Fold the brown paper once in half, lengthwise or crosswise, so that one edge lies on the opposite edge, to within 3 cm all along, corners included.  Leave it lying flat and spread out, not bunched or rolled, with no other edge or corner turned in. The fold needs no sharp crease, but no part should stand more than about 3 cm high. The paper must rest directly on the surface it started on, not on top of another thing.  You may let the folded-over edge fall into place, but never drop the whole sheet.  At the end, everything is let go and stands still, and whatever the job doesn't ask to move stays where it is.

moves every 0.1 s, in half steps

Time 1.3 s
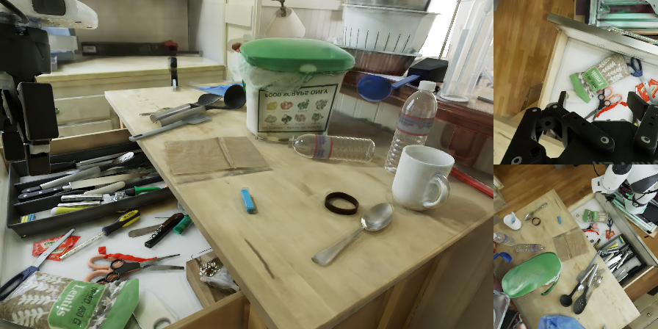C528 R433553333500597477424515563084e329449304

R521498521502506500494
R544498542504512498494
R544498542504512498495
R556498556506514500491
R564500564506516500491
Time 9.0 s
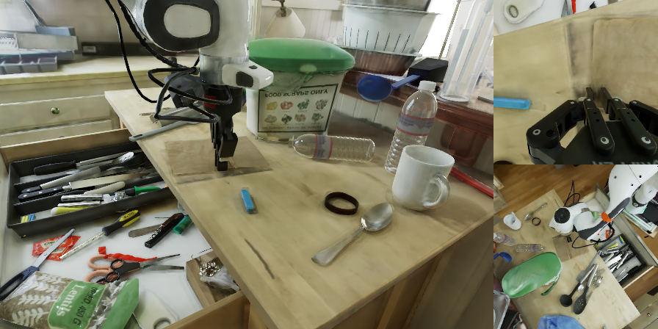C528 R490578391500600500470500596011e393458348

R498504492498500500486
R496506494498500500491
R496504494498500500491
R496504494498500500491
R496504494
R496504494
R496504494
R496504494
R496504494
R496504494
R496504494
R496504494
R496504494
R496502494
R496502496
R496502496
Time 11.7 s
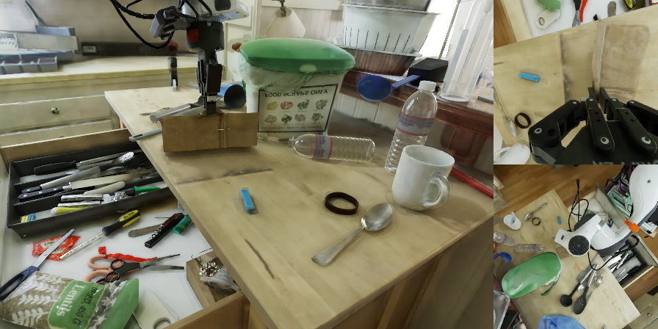C528 R483553404509596475468527591009e384455352

R491502574466504491491
R491516578466502491491
R491526578464502489491
R492526570466502491491
R494534568468504491491
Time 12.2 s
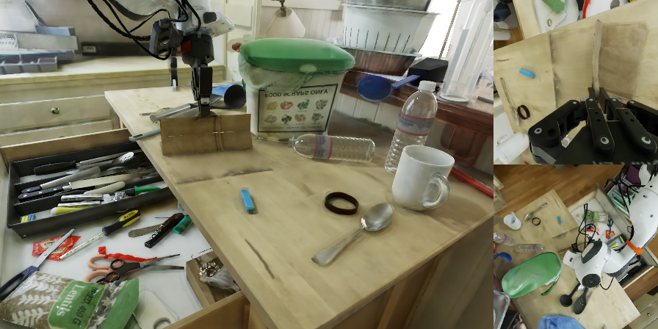C528 R478560418517587453471550582009e387465367

R496534562472504493491
R498530554476504493491
R499518542482504495491
R499508538486504496491
R499500534490504498491
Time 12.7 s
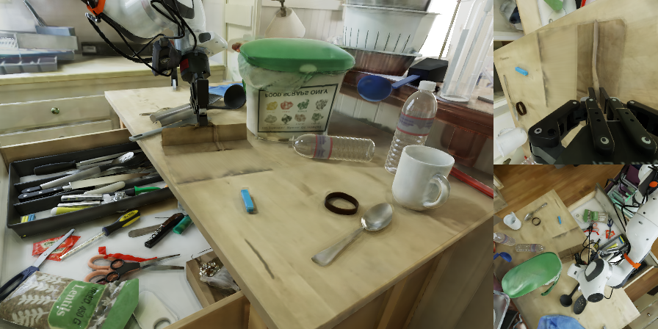C528 R477568425520580443474560575009e389476377

R499496530492502500491
R497496528494502500491
R497494524494502500491
R495494522494502500491
R495492522494502500491
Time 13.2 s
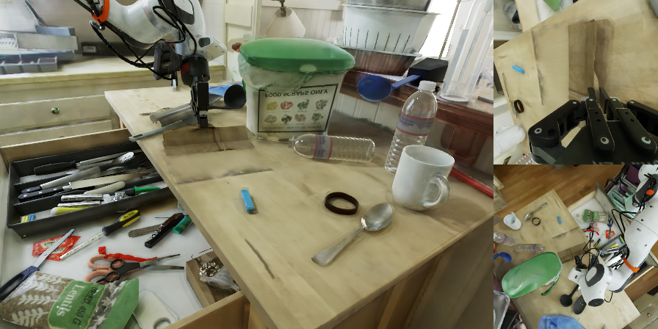C528 R477571429521578441474563574009e390481381

R493494520494502500491
R495492518
R494488514
R496486512
R496484508
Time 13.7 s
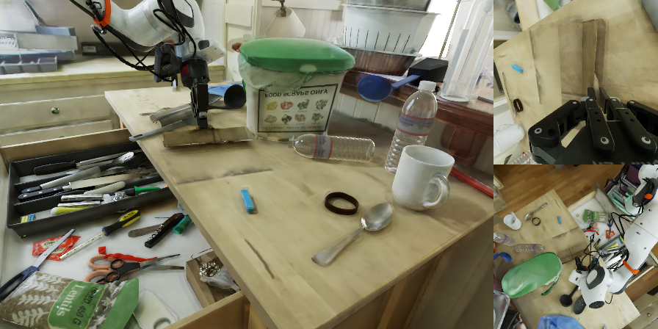C528 R476572431521577440475564573009e390484383

R496484508
R494484506
R494484506
R494484506
R494484506
R494484506
R494484506
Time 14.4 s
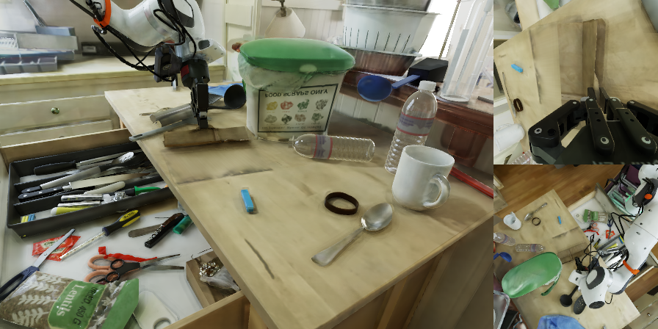C528 R476572431522577440475564573009e390484383

R494484506
R494486506
R496490506
R496496504
hold
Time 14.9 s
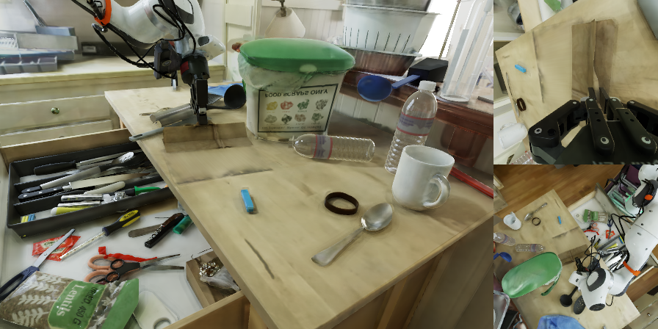C528 R476570432521576439476565572009e390485384

hold
hold
hold
hold
hold
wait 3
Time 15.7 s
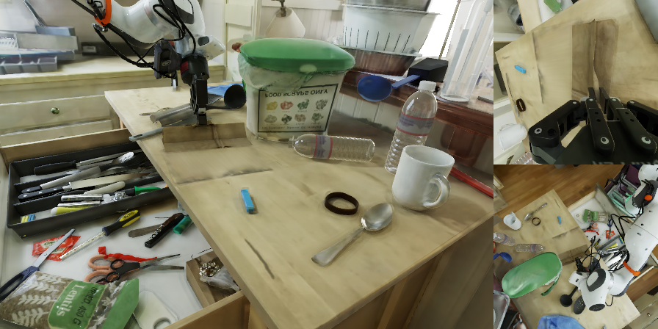C528 R476570432521576439476565572009e390485384

hold
hold
hold
R502500498500500500514
R502500498500500500514
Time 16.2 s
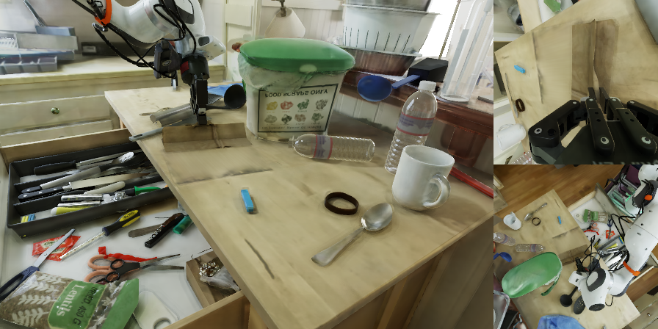C528 R476570432520576439475565572013e390485384

R502500500500500500514
R500500500500500500506
hold
hold
hold
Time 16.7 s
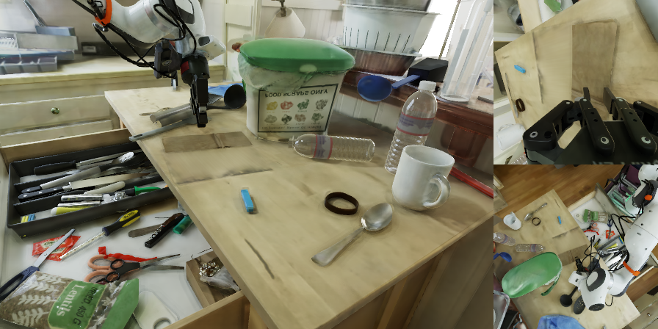C528 R476570432520576439475565572023e390485384

hold
hold
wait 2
R495478518500500500507
R487454536500500500507
R486430547500500500512
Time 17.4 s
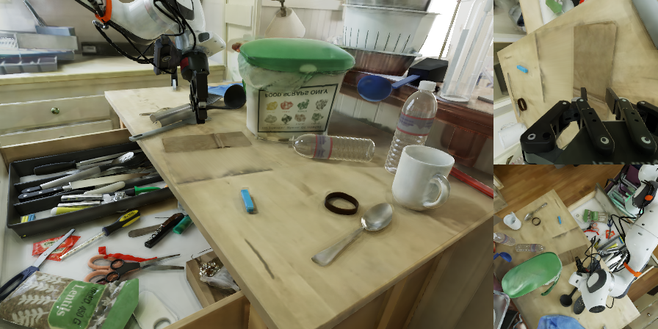C528 R475567434520576438475565572031e390486384

R486416549502500500506
R490412546502500500511
R493412540502500500506
R499442530500500500505
R505472520
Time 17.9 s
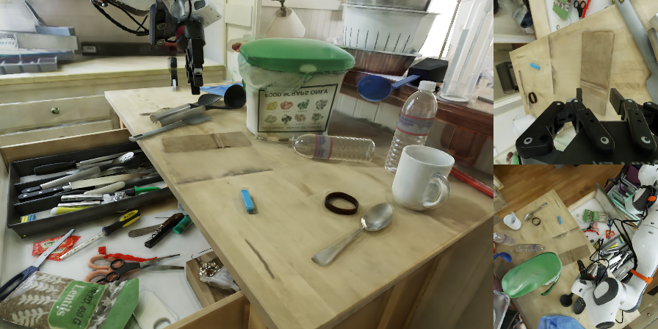C528 R472550440519577439475564572042e389489387

R508498512
R508510506
R508510504
R508504502
R508498500
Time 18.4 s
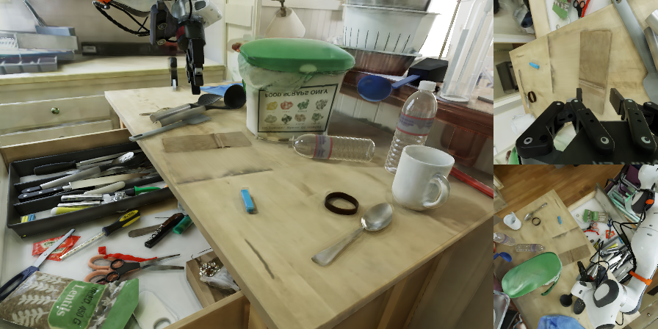C528 R472551441519576438475565572042e390492388

R508498500
R508498500
R506498500
R506500498
R506500498
R506500498
R506500498
R506500498
R506500498
R506500498
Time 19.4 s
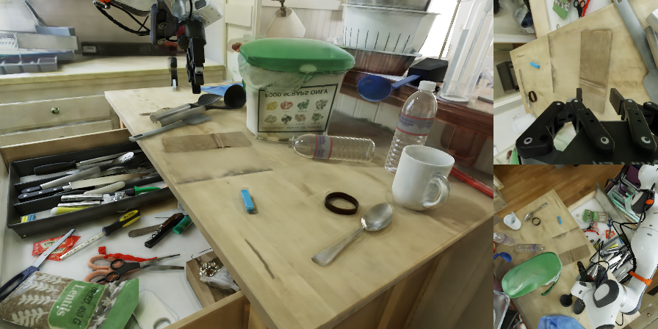C528 R472550441519576438475565572042e390492388

R506502500
R504502500
hold
hold
hold
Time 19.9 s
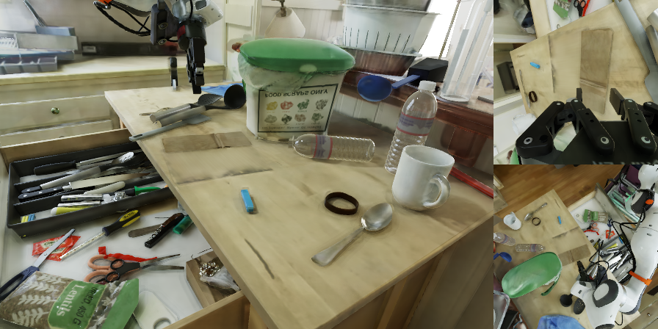C528 R472551441519576438475565572042e390492388

hold
hold
hold
hold
hold
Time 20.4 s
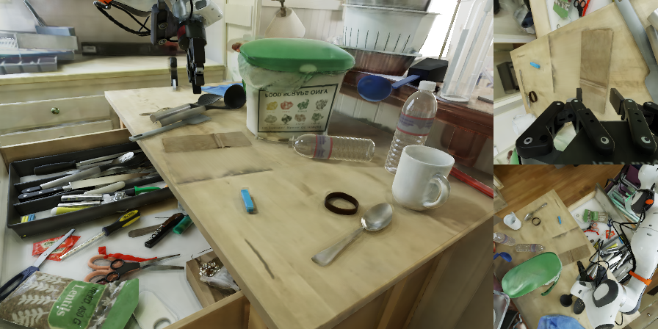C528 R472551441519576438475565572042e390492388

hold
hold
hold
hold
hold
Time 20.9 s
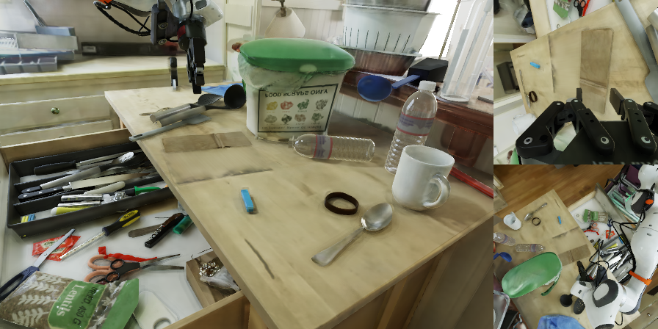C528 R472551441519576438475565572042e390492388

done
